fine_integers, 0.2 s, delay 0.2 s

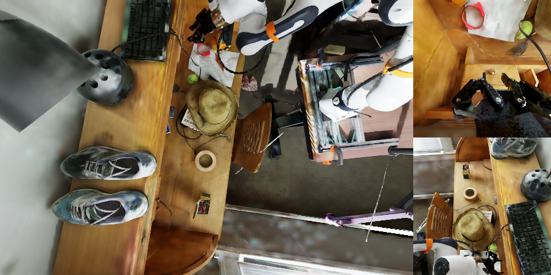R 726 -373 226, 66 -20 -73, 29 96 0, 46. Camera 718 148 944, -1 -6 -100, -99 12 0
72649,-37276,22600,3466,23641,-1400,4599

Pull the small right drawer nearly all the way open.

74917,-37715,20511,3449,23658,-1406,4605
